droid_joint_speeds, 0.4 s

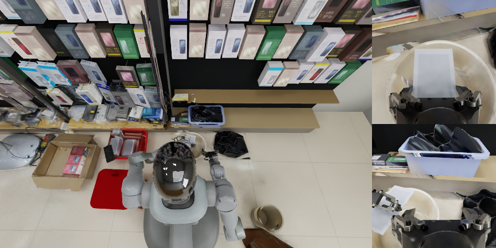R joints -87 74 27 116 13 -31 2, 429 -217 237, 82 11 -57, 13 -99 1, 97. L joints 20 -74 46 -81 -96 29 -60, 491 -52 149, 42 -11 -90, -24 -97 1, 91. Camera -91 -33 1587, 48 1 -88, 2 -100 0

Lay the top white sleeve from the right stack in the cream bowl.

[0.00, 0.00, 0.00, 0.00, 0.00, 0.00, 0.00, 0.00, -0.07, -0.13, 0.16, 0.20, -0.04, -0.09, 0.09, 0.13]
